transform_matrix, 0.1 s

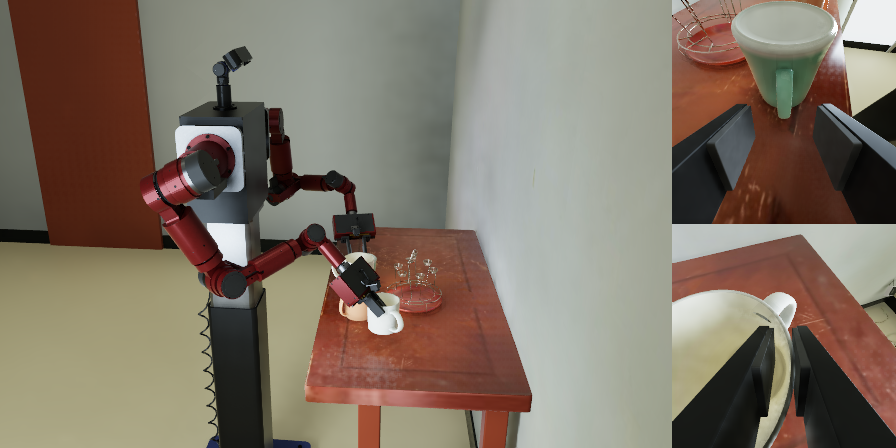R 487 -298 115, 68 -24 -69, -34 -94 -1, 12. L 391 200 77, 19 -76 -62, -97 -23 -1, 44. Camera 516 -1777 904, -10 93 -34, 99 10 0
right matrix: 0.649 -0.339 0.681 0.487 -0.244 -0.941 -0.235 -0.298 0.721 -0.013 -0.693 0.115; gripper: 0.012
left matrix: 0.138 -0.973 0.185 0.391 -0.602 -0.231 -0.765 0.200 0.787 -0.006 -0.617 0.077; gripper: 0.044

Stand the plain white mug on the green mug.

right matrix: 0.631 -0.337 0.699 0.493 -0.282 -0.939 -0.198 -0.287 0.723 -0.072 -0.687 0.125; gripper: 0.000
left matrix: 0.138 -0.973 0.185 0.391 -0.603 -0.231 -0.764 0.200 0.786 -0.006 -0.618 0.077
